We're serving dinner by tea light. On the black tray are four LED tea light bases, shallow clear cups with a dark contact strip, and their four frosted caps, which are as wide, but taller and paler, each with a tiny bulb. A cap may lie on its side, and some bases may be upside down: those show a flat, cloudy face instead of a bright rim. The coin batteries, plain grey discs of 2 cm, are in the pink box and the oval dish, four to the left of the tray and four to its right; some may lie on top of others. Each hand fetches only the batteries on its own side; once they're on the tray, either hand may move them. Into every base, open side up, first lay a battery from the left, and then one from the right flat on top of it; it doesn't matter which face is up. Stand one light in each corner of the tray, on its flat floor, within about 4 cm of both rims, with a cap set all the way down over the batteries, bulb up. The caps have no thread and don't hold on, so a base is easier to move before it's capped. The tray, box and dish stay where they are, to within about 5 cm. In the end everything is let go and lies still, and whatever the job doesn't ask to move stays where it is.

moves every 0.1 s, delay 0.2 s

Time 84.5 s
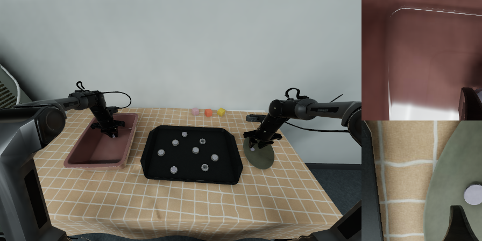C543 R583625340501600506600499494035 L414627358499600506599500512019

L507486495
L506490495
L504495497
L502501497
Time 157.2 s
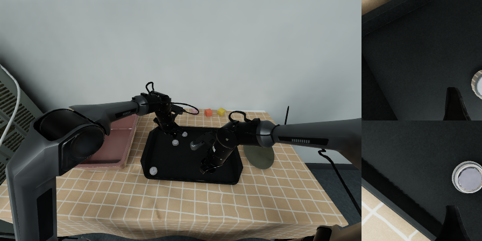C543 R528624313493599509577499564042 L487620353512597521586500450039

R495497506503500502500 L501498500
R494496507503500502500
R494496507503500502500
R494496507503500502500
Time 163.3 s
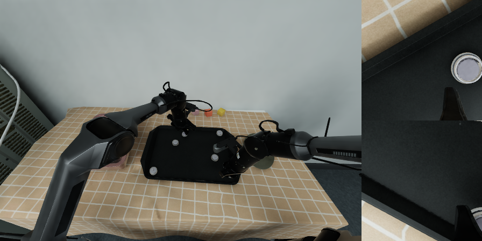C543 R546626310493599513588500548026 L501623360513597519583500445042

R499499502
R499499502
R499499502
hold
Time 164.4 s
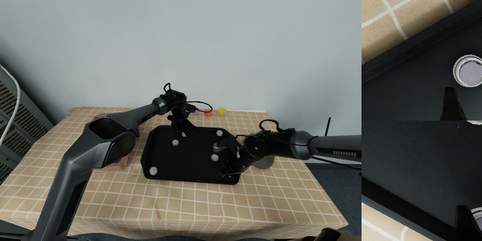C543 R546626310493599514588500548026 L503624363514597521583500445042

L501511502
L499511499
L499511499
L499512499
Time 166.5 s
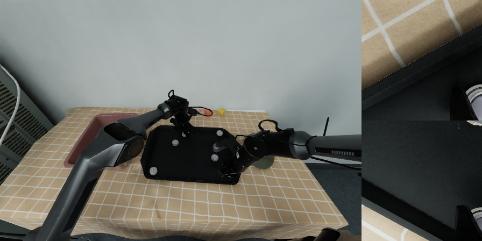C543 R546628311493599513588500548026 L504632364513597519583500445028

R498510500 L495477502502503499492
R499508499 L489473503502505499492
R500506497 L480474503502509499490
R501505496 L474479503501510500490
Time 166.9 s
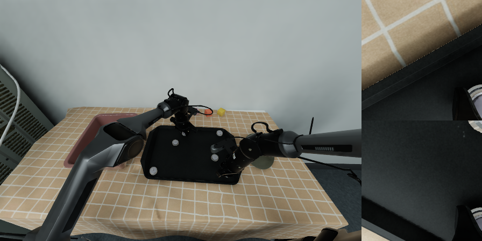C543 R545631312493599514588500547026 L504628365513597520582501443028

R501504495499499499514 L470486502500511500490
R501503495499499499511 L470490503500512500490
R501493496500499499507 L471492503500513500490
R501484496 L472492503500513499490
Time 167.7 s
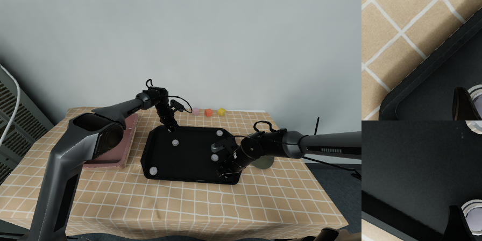C543 R544626313491598518588499547037 L483624366516598515565501424028

R487487516506500503500 L487493502501506498490
R487490517506499503500 L490493502501504498490
R488493515504499502500 L491494501501503498490
R490495512503499501500 L492494501501503498490
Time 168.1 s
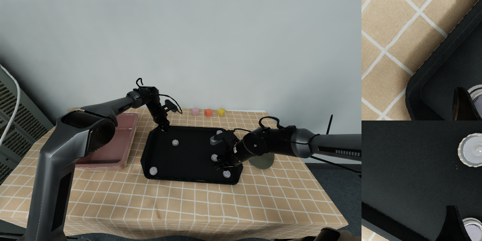C543 R540621318487596525588500547041 L477624367518597514559501419028

R490496511 L492494501501503498490
R491498510502500501500 L492494502
R492499509 L493494502
R497501506 L496497501
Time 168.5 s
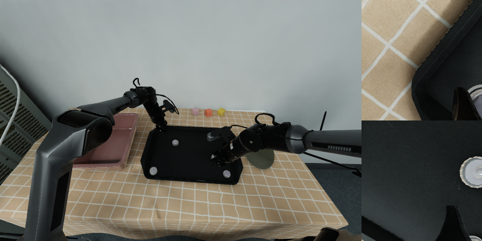C543 R537621322486595527588500547041 L474625367518597513556500417028

R501503504 L499499501500500499490
R504504503 L501500501
R505505502 L502501500
R505505500 L502501500
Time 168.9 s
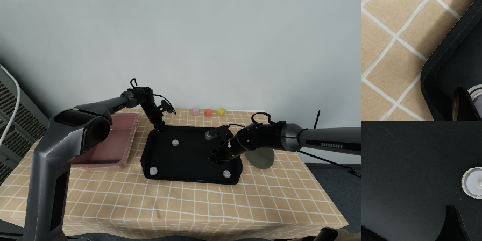C543 R537621323485595528588499548041 L473625367518597513556500417028

R503503499
R502502498
R501501499
R501501499
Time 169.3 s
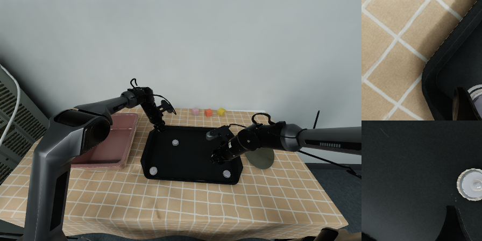C543 R538622323485595529587499548041 L473625367519597514556501417028

R501501499
R501501499
hold
hold
hold
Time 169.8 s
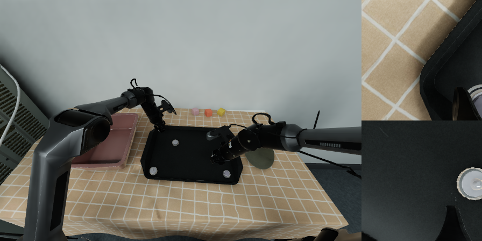C543 R538622323485595528588499548041 L473625367519597513556500417028

hold
R497505510
R494508518
R491508523
R492504520502501501500
R495506511
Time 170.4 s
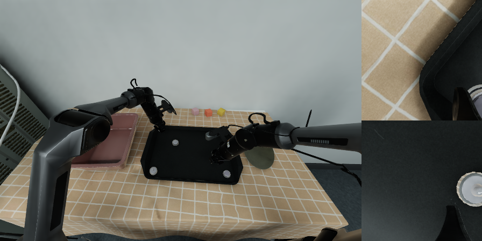C543 R537625326486595527588499548041 L473625367519597513556500417028

R498508505
R499509503
R500510500
R501509499499500499500
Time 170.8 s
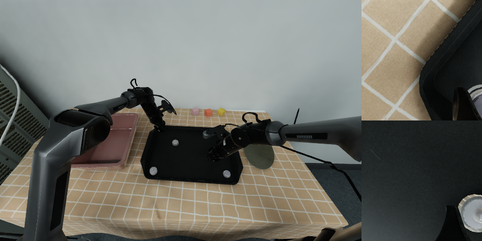C543 R536628329485595529588499548041 L473625367519597513556500417028

R501509499
R501509500
R501508500
R501505500
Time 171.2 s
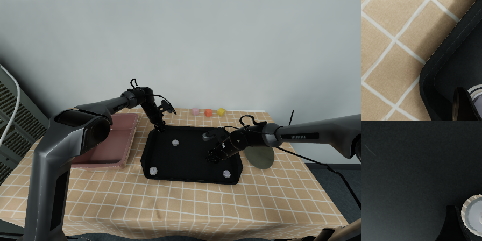C543 R536631329486595528588499548041 L473625367519597513556500417028

hold
hold
hold
R500500500500500500482 L502507499
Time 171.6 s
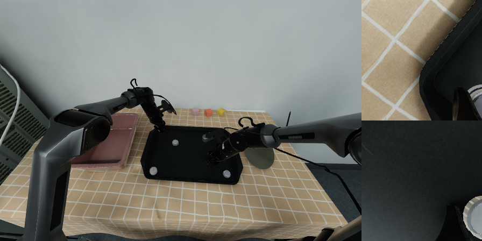C543 R536632329486595528588499548041 L473625367519597513556500417028

R500500500500500500482 L505514499500501500490
R500492501500500500490 L505516500
R500483501501500500495 L505515501
R500479499500502501495 L505510501
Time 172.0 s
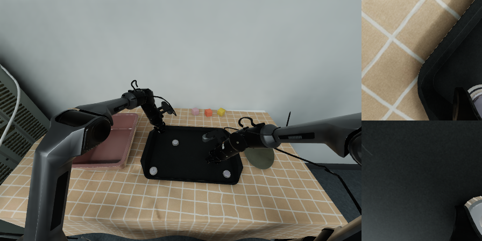C543 R536632329486595528588499547029 L473629367519597512556499417028

R499475498500503501495 L505506501
R500476494499505501505 L505503501
R502477490497506501500 L505501501
R503480486495507500500 L505500501501501499514
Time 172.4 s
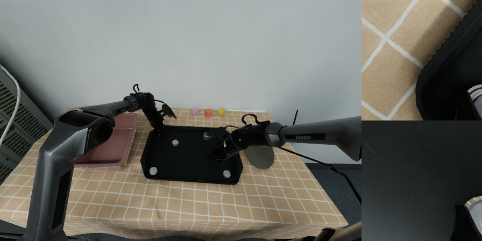C543 R537627327486595527590500544029 L473632366519597512556499417028

R504482484493507500500 L505500501501501499510
R504484482492508499500 L504490501501501499505
R504486482492507499500 L504480502
R503487482492508499500 L507472497502497500500
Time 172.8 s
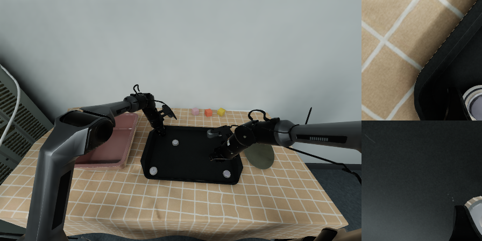C543 R540623322490597521593502536029 L474632366520597512556499417038

R502488482492507499500 L509465491502492500500
R502488482492508498500 L515468483500487500500
R502488481491507498500 L517476476498485501500
R502489482492507498500 L519485471496483502506
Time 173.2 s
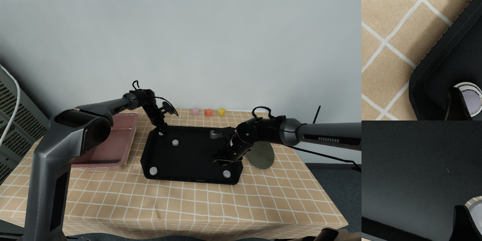C543 R542621317494599512596502527029 L477624365520597515561500421037

R502489483493506498500 L519489469496483503506
R501490484494506499500 L518491470496483504505
R501490486494505499500 L516492473497485504500
R499491490496503500500 L509493482498490503500
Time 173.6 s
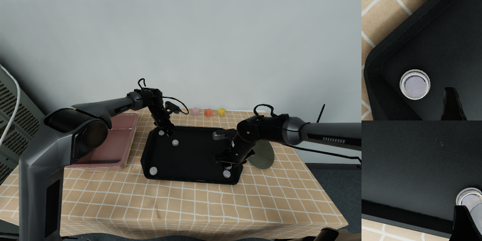C543 R544619312498600504598501519029 L484621355515598513574498433043

R499492490496502500500 L507494485499492502500
R499493490497502500500 L506494486500493502500
R499493492497502500500 L505494489500494502500
R499494492498502500500 L506494490500496502500
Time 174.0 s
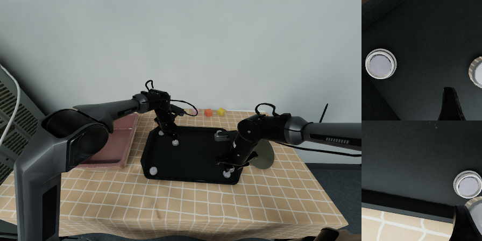C543 R545619309500600499599500516029 L487621349511599512581498441044

R499494492497502500500 L505495491500497502500
R498495492 L503495492500497502500
R499497495 L501497495
R499499499 L499499497
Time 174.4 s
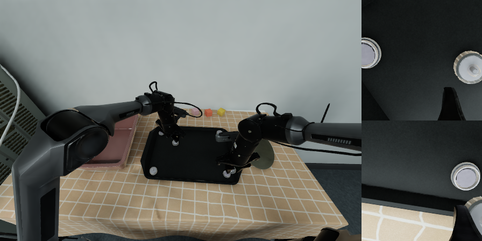C543 R546619307501600497599499513029 L490620347510599512583498445044

R500501500 L498501499
R501503502 L498502499
R501504501 L499501501
R500503500
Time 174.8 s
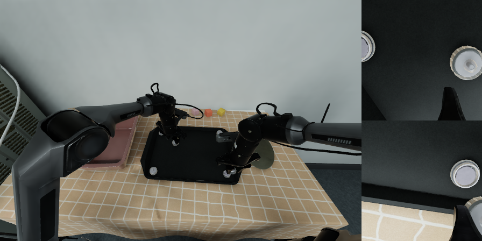C543 R546619307501600497599499513029 L489622345509599511584498446044

L500499502
R499500499 L500499502
R499499498 L500498502
R499499499 L501498501
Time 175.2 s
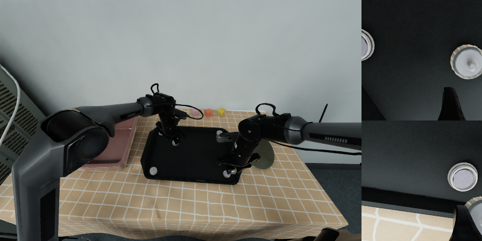C543 R547620308501600496599499513029 L489622345509599511584499446044

L501498501
hold
hold
hold
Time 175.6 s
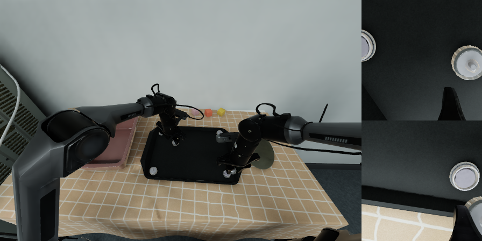C543 R547620308500600496599500513029 L489622346508599512584500446044

L505505508
L508510514501500499500
L510513516502499499500
L506516510
L503516505
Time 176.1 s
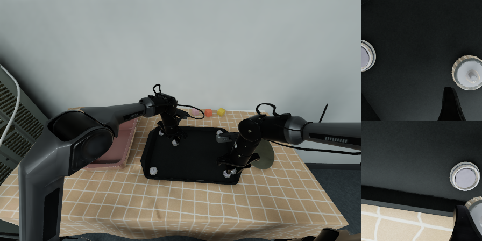C543 R547620308500600496599500513029 L491624349508599513584500446044

L502514502
L500514499499500500500
L499514498
L499514498
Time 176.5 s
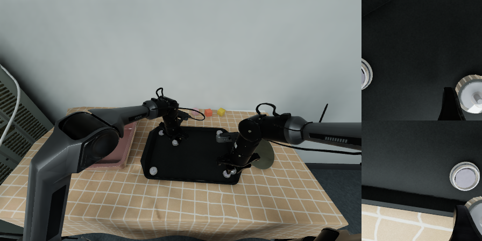C543 R547620308500600496599500513029 L492627350509599515584500446044

L499514498
L499513498
L499510498
L499508498
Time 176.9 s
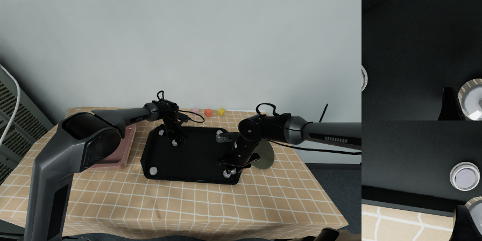C543 R547620308500600496599500513029 L492630350509599514584500446044

L499506498
L499505498
L499505498
L499505498
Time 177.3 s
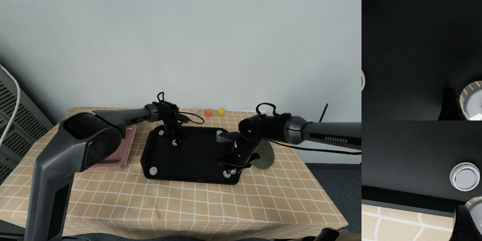C543 R546619308500600496599500513029 L492631350509599514584500446044

L499504498
L499503499
hold
hold
L500500500499500500480
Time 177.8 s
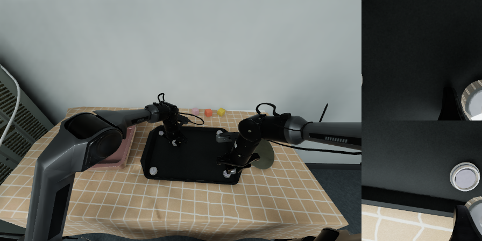C543 R546619308500600496599500513029 L492632349508599513584500446044

L500500500499500500480
L500500500499500500489
L500500500499500500495
L500500499499500501495
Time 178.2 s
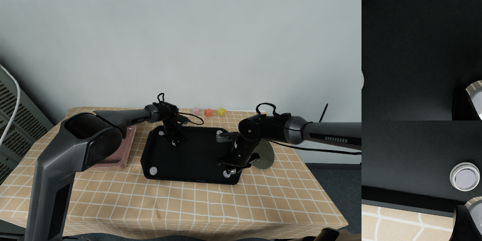C543 R546619308500600496599500513029 L491632350508599513584500446029

L500500500500500501495
L500491500500500500505
L501482500
L497474503506496499500
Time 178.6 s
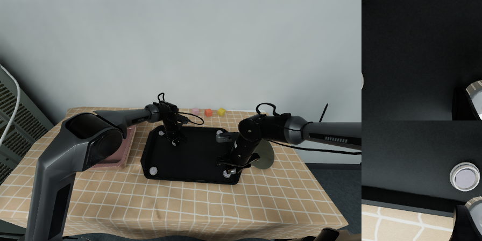C543 R546619308500600496599500513029 L492632350508599513584500446029

L493467505511492498500
L485469508515487497500
L479474512516485497500
L476481513516484496500
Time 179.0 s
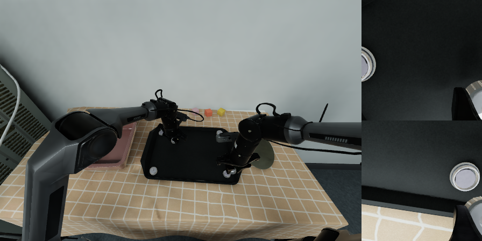C543 R546619308500600496599500513029 L489625350508598519588502453029

L474484515516484495500
L473486515516484494500
L473487516515485493500
L482489512511490495500
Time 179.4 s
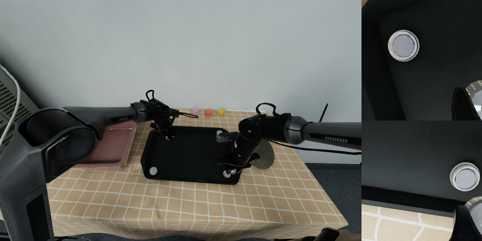C543 R546619308500600496599500513029 L481622352506594534595505469029

L484490511510492495500
L485490509509492495500
L488491508508494496500
L489491507506495496500
